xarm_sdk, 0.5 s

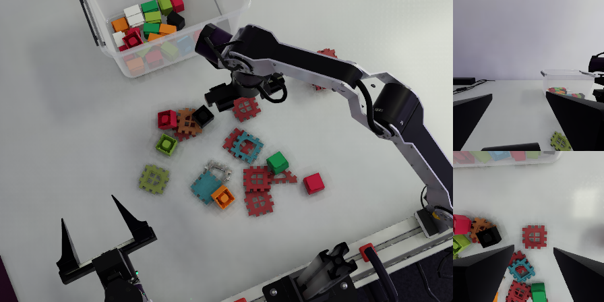R 357 -43 57, 0 1 -100, -2 -100 -1, 63. L 239 304 196, 100 5 -7, 5 -100 -2, 88. Camera -57 186 1381, 24 -11 -96, -41 -91 0
right.set_servo_cartesian([357.0, -42.9, 57.5, -179.4, 0.0, -1.1])
right.set_gripper_position(608)
left.set_servo_cartesian([238.5, 304.4, 195.7, -166.4, -85.9, -10.9])
left.set_gripper_position(850)

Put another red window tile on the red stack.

right.set_servo_cartesian([358.8, -42.6, 17.2, -179.1, -0.8, -1.6])
right.set_gripper_position(609)
